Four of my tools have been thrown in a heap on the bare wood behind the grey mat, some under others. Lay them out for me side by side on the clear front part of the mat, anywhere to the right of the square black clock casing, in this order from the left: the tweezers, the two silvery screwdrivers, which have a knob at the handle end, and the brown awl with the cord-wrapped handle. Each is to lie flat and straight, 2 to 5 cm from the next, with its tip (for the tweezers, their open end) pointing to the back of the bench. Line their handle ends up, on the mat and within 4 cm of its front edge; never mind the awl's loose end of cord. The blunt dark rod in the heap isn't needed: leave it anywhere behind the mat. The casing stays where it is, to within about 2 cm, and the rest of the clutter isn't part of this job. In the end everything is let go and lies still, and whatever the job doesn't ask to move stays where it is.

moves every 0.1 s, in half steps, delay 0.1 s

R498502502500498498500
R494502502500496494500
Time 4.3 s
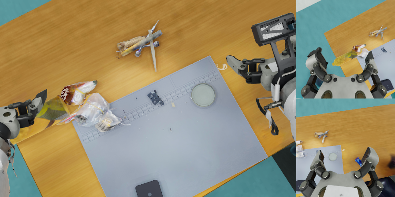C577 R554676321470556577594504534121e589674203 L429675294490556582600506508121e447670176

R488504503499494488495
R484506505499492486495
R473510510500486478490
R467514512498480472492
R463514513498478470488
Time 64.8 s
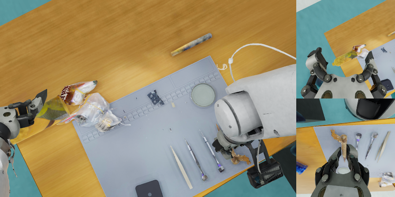C577 R553726271511598482408503460020e582594276 L429675294490556582600506508121e447670176

R504502500
R504502500
R504502500
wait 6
R500480500
R500460500
R500428502500500500514
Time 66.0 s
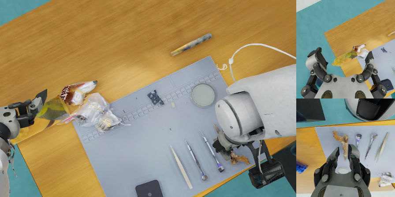C577 R553724271511598482409503459027e583592276 L429675294490556582600506508121e447670176

R498408502500500500514
R496394506502500500528
R495388508502500500521
R495430508502500500512
R495476508
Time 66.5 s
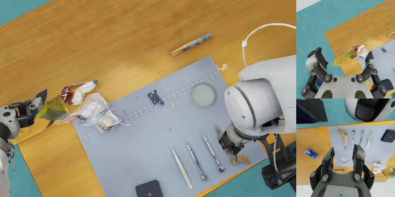C577 R554702271512597481409503459059e587575270 L429675294490556582600506508121e447670176

hold
hold
hold
hold
hold
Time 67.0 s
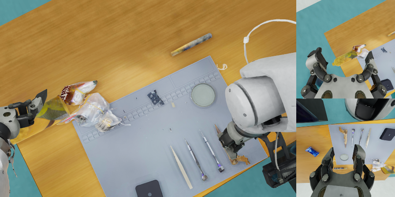C577 R553700271512598482409504459060e588573269 L429675294490556582600506508121e447670176

hold
hold
hold
hold
hold
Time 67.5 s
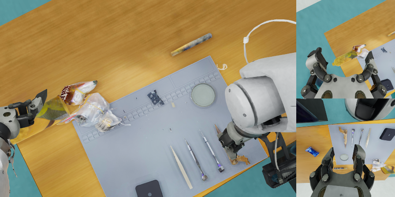C577 R553700271512598482409504459060e588573269 L429675294490556582600506508121e447670176

hold
hold
hold
hold
hold
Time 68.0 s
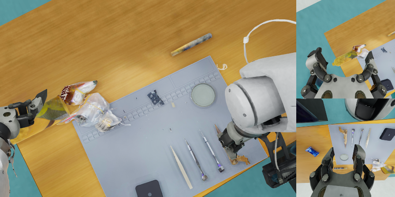C577 R553700271512598482409504459060e588573269 L429675294490556582600506508121e447670176

done
